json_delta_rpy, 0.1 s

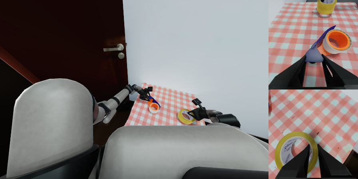R 351 -396 54, 52 21 -83, 38 -93 0, 23. L 495 -85 53, -23 -73 -65, -95 30 0, 43. Base. Camera 63 61 623, 69 -1 -72, 0 -100 0

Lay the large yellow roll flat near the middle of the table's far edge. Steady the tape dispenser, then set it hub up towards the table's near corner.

{"right": {"position": {"x": 16.1, "y": 5.2, "z": 1.5}, "rotation": {"roll": 0.0, "pitch": 0.0, "yaw": -3.4}, "grip": 0.06}, "left": {"position": {"x": 5.3, "y": 4.8, "z": 1.9}, "rotation": {"roll": 0.1, "pitch": -0.1, "yaw": 2.8}, "grip": 0.28}}
